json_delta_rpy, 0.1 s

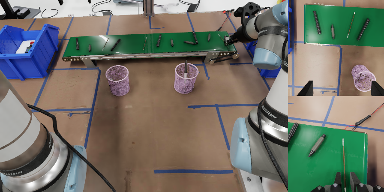R 596 -351 87, 63 13 -77, 20 -98 -1, 17. L 520 250 316, 0 0 -100, 6 -100 0, 89. Camera -123 23 614, 63 1 -78, -1 -100 -3

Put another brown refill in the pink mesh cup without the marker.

{"right": {"position": {"x": 0.0, "y": 0.0, "z": -1.2}}}
